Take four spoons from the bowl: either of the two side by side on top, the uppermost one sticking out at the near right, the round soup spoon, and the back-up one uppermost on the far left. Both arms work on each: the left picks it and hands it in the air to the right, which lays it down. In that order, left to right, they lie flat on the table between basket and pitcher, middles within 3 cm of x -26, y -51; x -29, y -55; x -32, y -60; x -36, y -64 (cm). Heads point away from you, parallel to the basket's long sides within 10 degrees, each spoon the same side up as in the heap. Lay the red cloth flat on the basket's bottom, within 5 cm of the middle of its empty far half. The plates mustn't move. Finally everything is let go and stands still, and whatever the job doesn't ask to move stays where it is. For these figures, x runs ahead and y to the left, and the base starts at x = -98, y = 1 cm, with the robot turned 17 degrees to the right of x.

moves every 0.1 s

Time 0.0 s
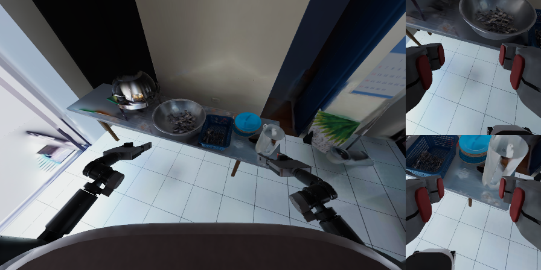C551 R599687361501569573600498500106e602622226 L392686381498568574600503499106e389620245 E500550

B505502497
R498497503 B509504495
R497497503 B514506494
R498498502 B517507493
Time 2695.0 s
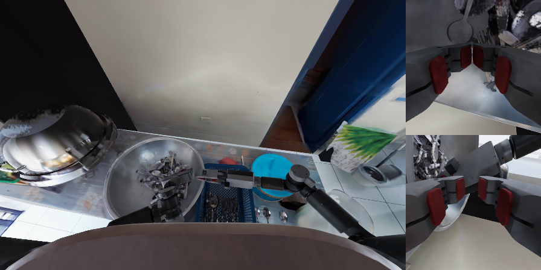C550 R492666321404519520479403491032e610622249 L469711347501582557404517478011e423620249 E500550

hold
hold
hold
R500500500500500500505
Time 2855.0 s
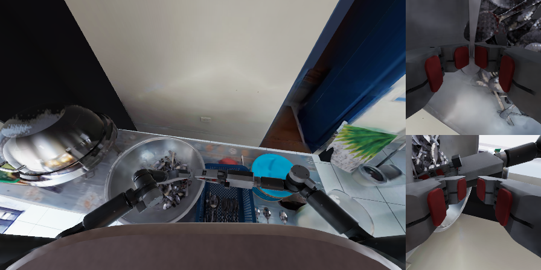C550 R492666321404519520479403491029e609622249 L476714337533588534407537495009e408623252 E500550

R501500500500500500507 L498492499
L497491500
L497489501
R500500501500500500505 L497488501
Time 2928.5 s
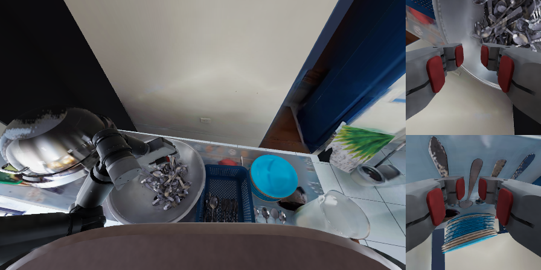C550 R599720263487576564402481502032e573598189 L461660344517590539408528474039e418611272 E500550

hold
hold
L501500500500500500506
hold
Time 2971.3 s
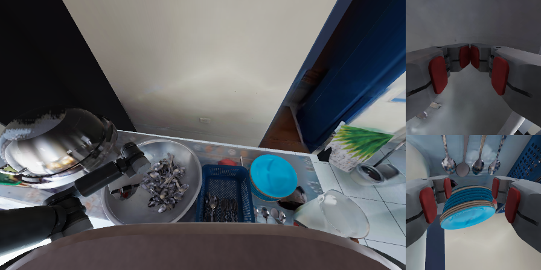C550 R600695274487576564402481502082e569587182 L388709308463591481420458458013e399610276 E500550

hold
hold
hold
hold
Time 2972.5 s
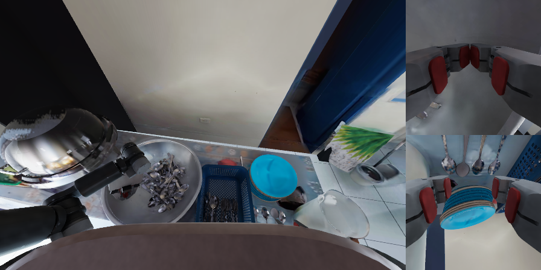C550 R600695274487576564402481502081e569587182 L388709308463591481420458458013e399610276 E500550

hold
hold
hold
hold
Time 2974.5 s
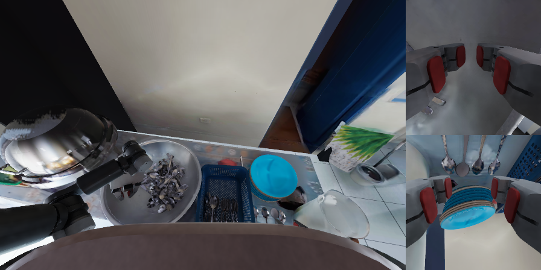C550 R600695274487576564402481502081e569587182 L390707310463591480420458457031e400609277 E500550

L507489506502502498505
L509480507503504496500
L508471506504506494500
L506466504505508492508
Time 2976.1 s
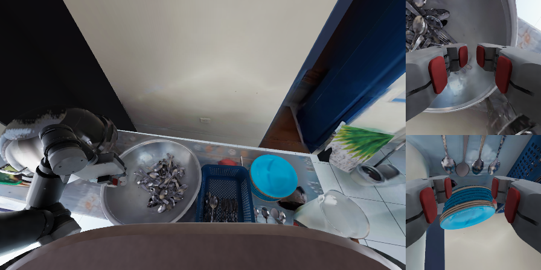C550 R600695274487576564402481502081e569587182 L397670315490599507403491479028e388611271 E500550

L500499500500500500506
hold
hold
L500500500500500500505
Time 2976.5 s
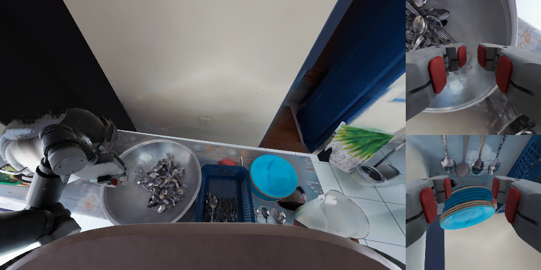C550 R600695274487576564402481502081e569587182 L397670315490599507403491479030e388611271 E500550

L500500500500500500507
hold
hold
L500499500500500500508
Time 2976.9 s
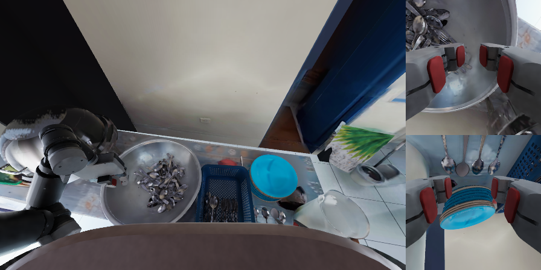C550 R600695274487576564402481502079e569587182 L398670315490599507403491479033e388611271 E500550

hold
hold
L500500500500500500505
L500500500500500500505
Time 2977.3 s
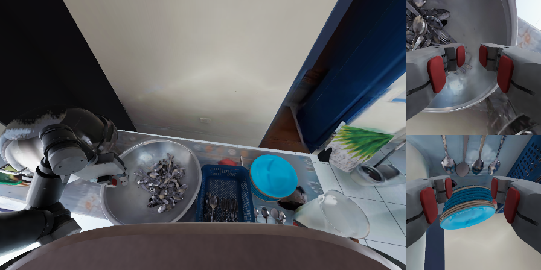C550 R600695274487576564402481502080e570587182 L398670315490599507403491479031e388611271 E500550

Re510494490
Re521489481
R498500498e525487480 L500499500500500500508
Re528486480
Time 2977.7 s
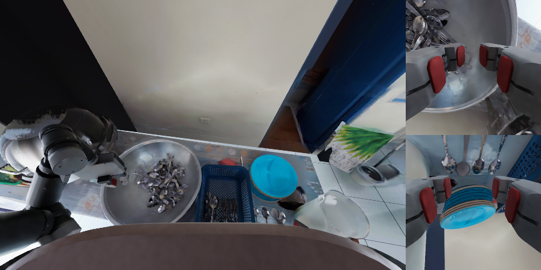C550 R601695275487575564402482502082e576583177 L398670315490599507403491479028e387610271 E500550

R498500499e528485484
R498500498e529482487 L500500500500500500507
R497500497e530480489 L499499499
R496502496e531482490
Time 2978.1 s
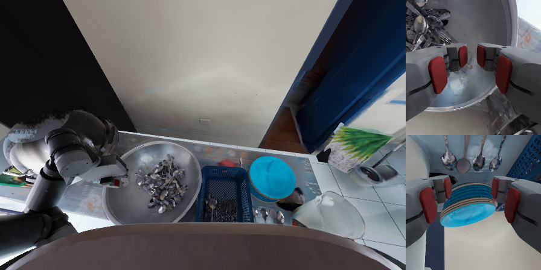C551 R601702275488575566402482502080e582588173 L398679315490599507403492479027e386616269 E500550

R497504496e531484492 L500501500500500500506
R498508494 L499503499500500500506
R497510493 L500505499
R499511495 L500507501
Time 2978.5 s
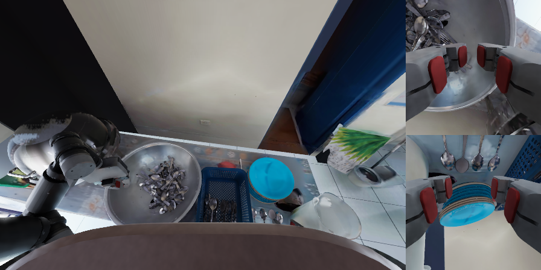C551 R595701275488575565402481503080e581583172 L393677317490599507402492480029e380612270 E500550

R499509497 L500506501500500500508
R500505498 L500504500
R500503498 L500502500
R500502499 L500501500500500500508
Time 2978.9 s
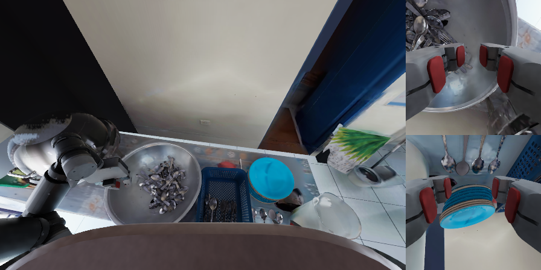C551 R595702275488575565402482503082e583583172 L393678317490599507402492480033e379612269 E500550

hold
hold
L500500500500500500506
hold
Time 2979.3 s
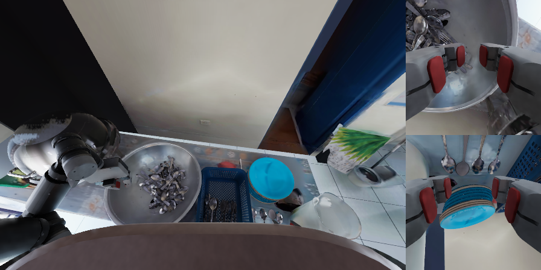C551 R595703275488575565402481503080e583583172 L393678317490599507402492480030e379612269 E500550

hold
hold
L500499500500500500508
hold
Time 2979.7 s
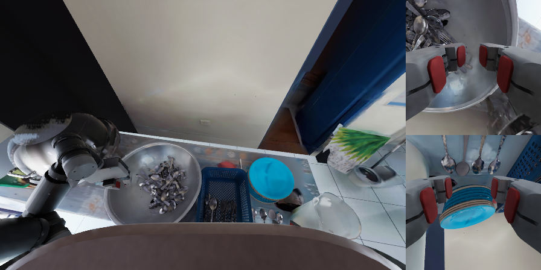C551 R595703275488575565402481503080e583583172 L393678317490599507402492480027e379612269 E500550

hold
L500500500500500500507
hold
hold
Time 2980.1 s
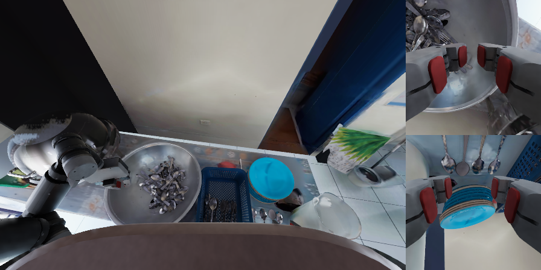C551 R595703275488575565402481503081e583583172 L393679317490599507402492480027e379612269 E500550

L500499500500500500505
L500499500500500500506
hold
hold
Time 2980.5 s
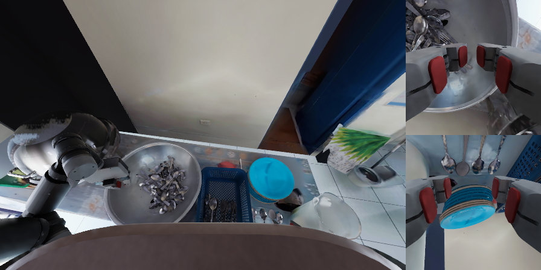C551 R595703275488575565402481503081e583583172 L393679317490599507402492480029e379612269 E500550

L500500499500500500508
hold
hold
L500499500500500500508
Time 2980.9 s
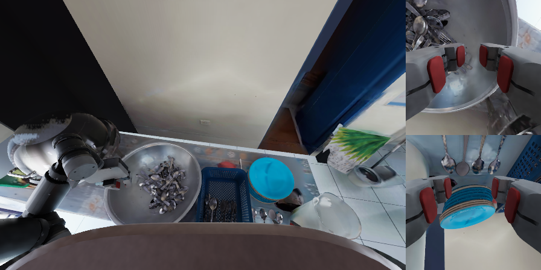C551 R595703275488575565402481503081e583583172 L393679317490599507402492480033e379613269 E500550

hold
hold
L500499500500500500507
hold
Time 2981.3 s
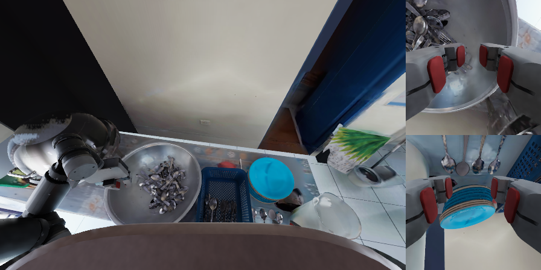C551 R595703275488575565402481503078e583583172 L393679317490599507402492480033e379613269 E500550

hold
L500500500500500500505
L500500500500500500506
hold
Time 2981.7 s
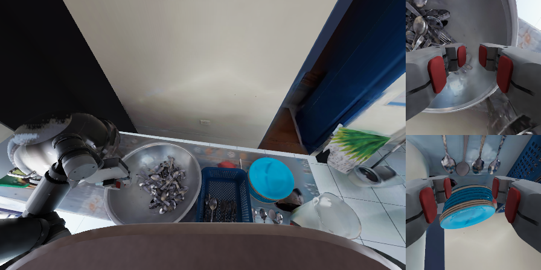C551 R595703275488575565402481503081e583583172 L393679317490599507402492480027e379613269 E500550

hold
L500499500500500500507
hold
hold
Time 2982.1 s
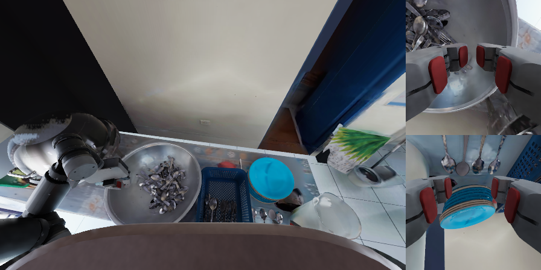C551 R595703275488575565402481503079e583583172 L393679317490599507402492480027e379613269 E500550

L500500500500500500507
hold
hold
hold
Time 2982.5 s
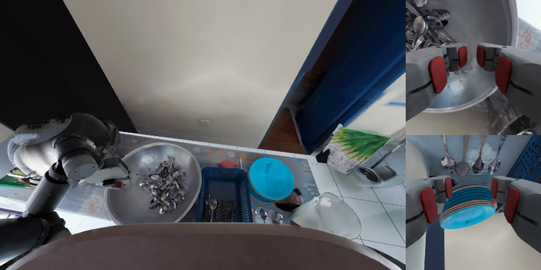C551 R595703275488575565402481503080e583583172 L393679317490599507402492480029e379613269 E500550

L499499500500500500508
hold
hold
L500500500500500500509
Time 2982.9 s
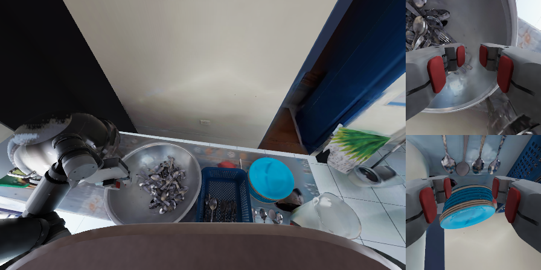C551 R595703275488575565402481503081e583583172 L393679317490599507402492480033e379612269 E500550

hold
hold
L500499500500500500507
hold
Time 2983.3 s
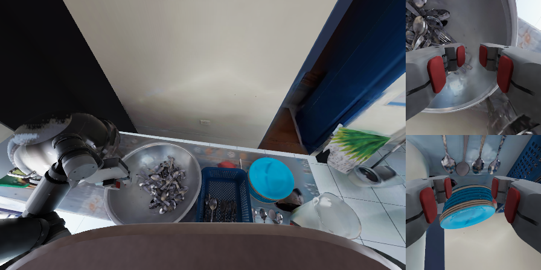C551 R595703275488575565402481503079e583583172 L393679317490599507402492480028e379612269 E500550

hold
L500499500500500500506
L500499500500500500505
hold
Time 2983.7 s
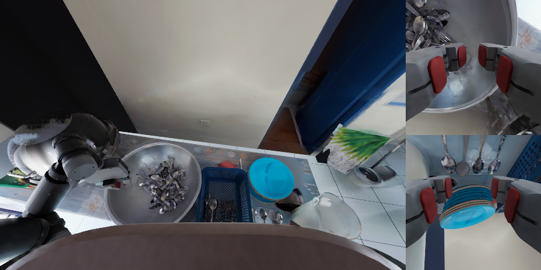C551 R595703275488575565402481503080e583583172 L393679317490599507402492480026e379612269 E500550

hold
L500500500500500500508
hold
hold
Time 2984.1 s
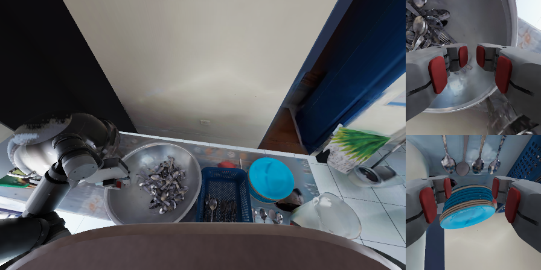C551 R595703275488575565402481503082e583583172 L393679317490599507402492480023e379612269 E500550

L500499500500500500506
hold
hold
hold
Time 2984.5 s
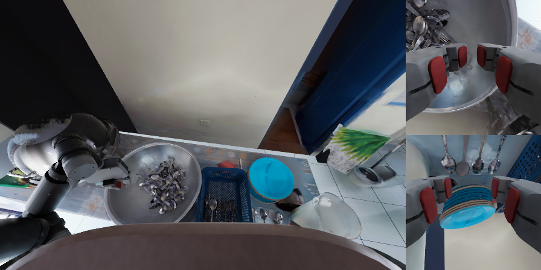C551 R595703275488575565402481503079e583583172 L393679317490599507402492480029e379612269 E500550

L500500499500500500508
hold
hold
L500499500500500500508
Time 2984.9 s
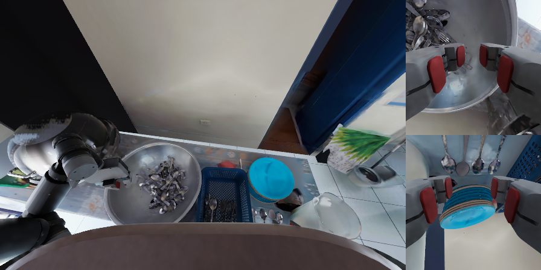C551 R595703275488575565402481503080e583583172 L393679317490599507402492480033e379613269 E500550

hold
hold
L500500500500500500506
L500499500500500500506
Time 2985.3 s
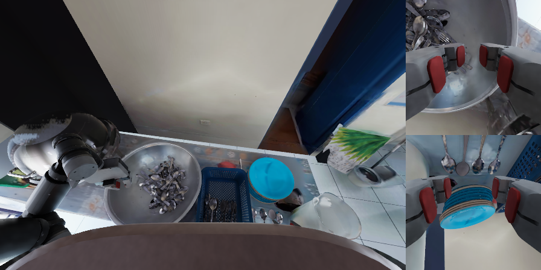C551 R595703275488575565402481503082e583583172 L393679317490599507402492480033e379613269 E500550

hold
hold
L500500500500500500509
hold
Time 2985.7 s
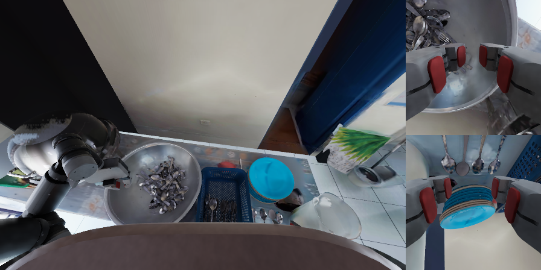C551 R595703275488575565402481503081e583583172 L393679317490599507402492480031e379613269 E500550

hold
L500499500500500500506
hold
hold
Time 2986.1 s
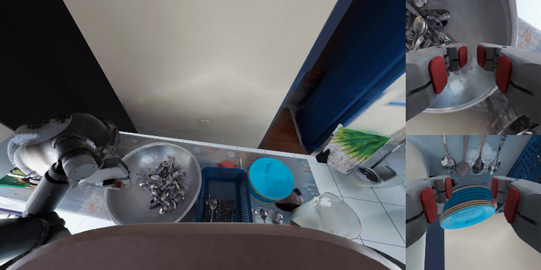C551 R595703275488575565402481503078e583583172 L393679317490599507402492480024e379613269 E500550

L500500500500500500506
L500500500500500500506
hold
L500499500500500500505
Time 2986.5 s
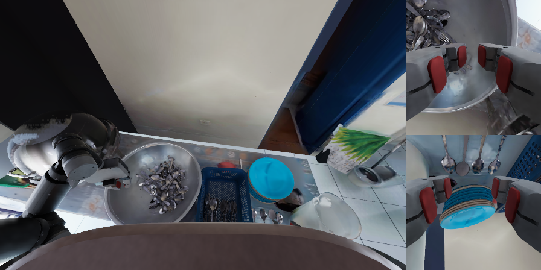C551 R595703275488575565402481503082e583583172 L393679317490599507402492480031e379613269 E500550

L500499500500500500506
hold
hold
L500499500500500500507
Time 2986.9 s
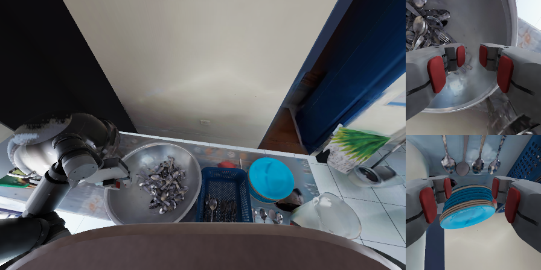C551 R595703275488575565402481503080e583583172 L393679317490599507402492480033e379613269 E500550

hold
hold
L500500500500500500506
L500500500500500500505
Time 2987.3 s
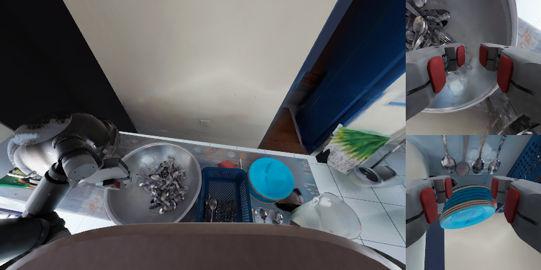C551 R595703275488575565402481503080e583583172 L393679317490599507402492480029e379613269 E500550

hold
L499499499500500500505
L500499500500500500506
hold
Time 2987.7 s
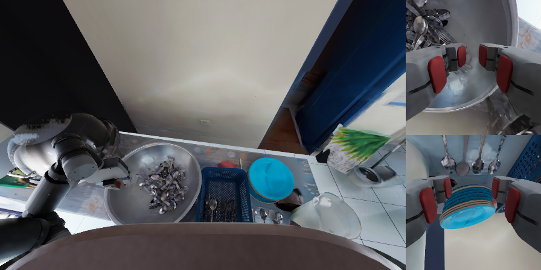C551 R595703275488575565402481503081e583583172 L393679317490599507402492480027e379613269 E500550

hold
L500500499500500500508
L500500500
hold
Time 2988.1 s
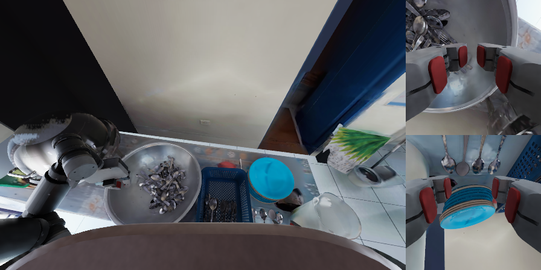C551 R595703275488575565402481503080e583583172 L393679317490599507402492480028e379613269 E500550

L500499500500500500506
hold
hold
hold
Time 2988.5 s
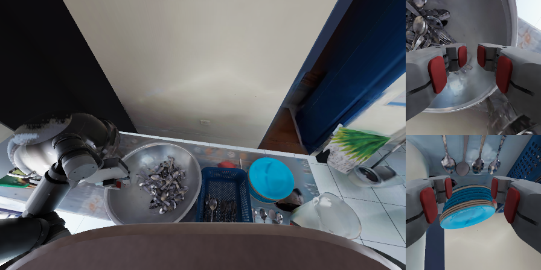C551 R595703275488575565402481503079e583583172 L393679317490599507402492480029e379613269 E500550

L499500500500500500506
L500500500
L500499499
L500499500500500500507
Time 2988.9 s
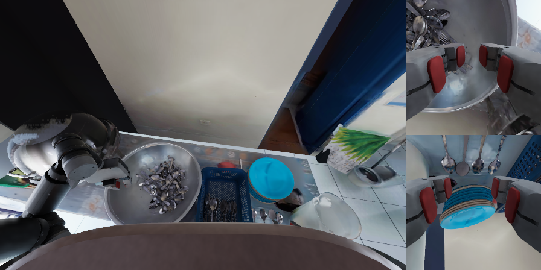C551 R595703275488575565402481503081e583583172 L393679317490599507402492480033e379613269 E500550

hold
hold
L500500499500500500507
L500499500500500500505
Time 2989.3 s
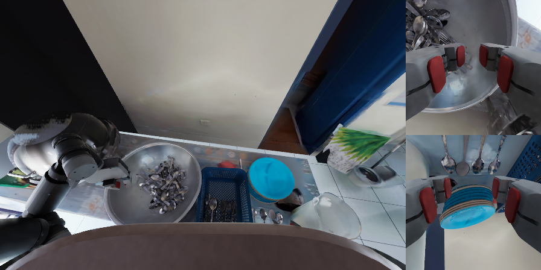C551 R595703275488575565402481503082e583583172 L393679317490599507402492480033e379613269 E500550

hold
L500499500500500500505
L500500500500500500507
hold
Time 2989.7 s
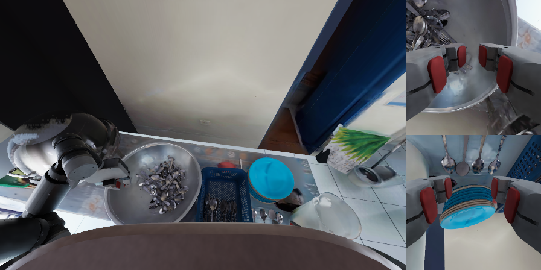C551 R595703275488575565402481503079e583583172 L393679317490599507402492480027e379613269 E500550

hold
L500499499500500500507
hold
hold
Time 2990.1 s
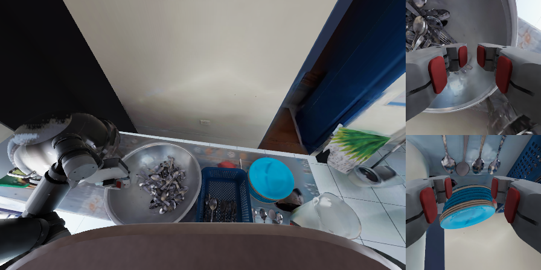C551 R595703275488575565402481503081e583583172 L393679317490599507402492480027e379613269 E500550

L500500500500500500506
L500499500500500500505
hold
hold
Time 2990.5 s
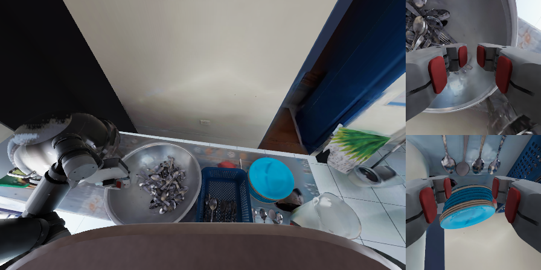C551 R595703275488575565402481503081e583583172 L393679317490599507402492480029e379613269 E500550

L500500500500500500508
hold
hold
L499499500500500500508
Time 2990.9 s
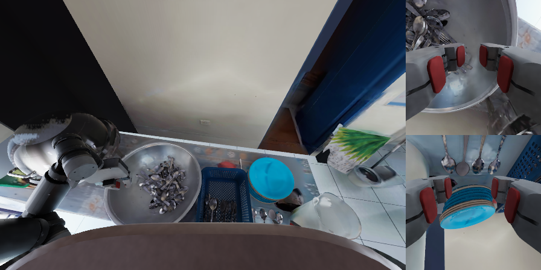C551 R595703275488575565402481503080e583583172 L393679317490599507402492480033e379613269 E500550

hold
hold
L500500500500500500506
hold
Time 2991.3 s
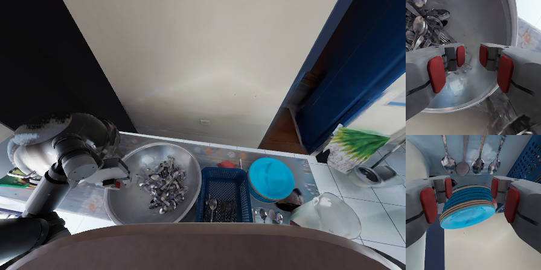C551 R595703275488575565402481503080e583583172 L393679317490599507402492480031e379613269 E500550

hold
hold
L500499500500500500508
hold
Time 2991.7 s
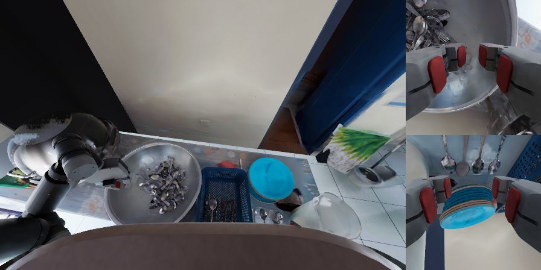C551 R595703275488575565402481503082e583583172 L393679317490599507402492480030e379613269 E500550

hold
L500500500500500500508
hold
hold
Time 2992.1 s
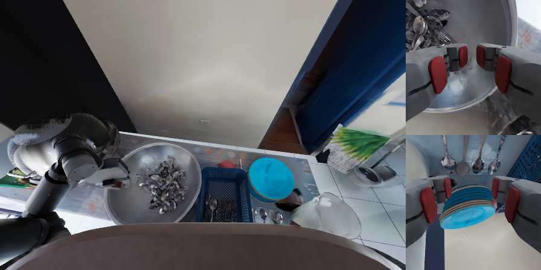C551 R595703275488575565402481503080e583583172 L392679317490599507402492480028e379613269 E500550

L500499500500500500506
hold
hold
L500500500500500500505
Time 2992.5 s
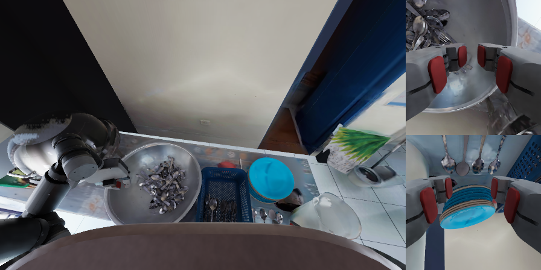C551 R595703275488575565402481503078e583583172 L392679317490599507402492480026e379613269 E500550

L500500500500500500507
hold
hold
L500499500500500500508
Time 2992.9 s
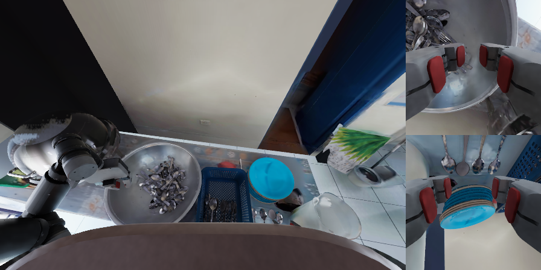C551 R595703275488575565402481503082e583583172 L392679317490599507402492480033e379613269 E500550

hold
hold
L500500500500500500507
hold
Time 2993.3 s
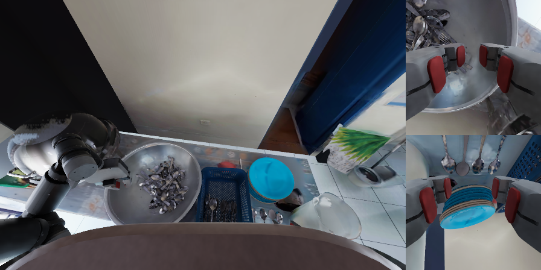C551 R595703275488575565402481503080e583583172 L393679317490599507402492480029e379613269 E500550

hold
L500499500500500500505
L500499500500500500505
hold
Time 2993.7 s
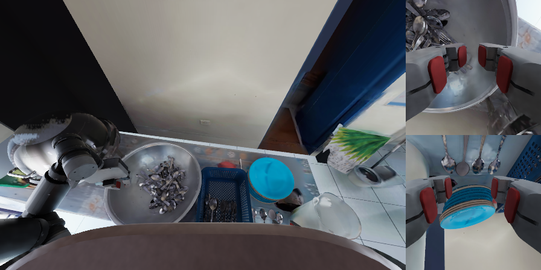C551 R595703275488575565402481503079e583583172 L393679317490599507402492480026e379613269 E500550

hold
L500499500500500500507
hold
hold
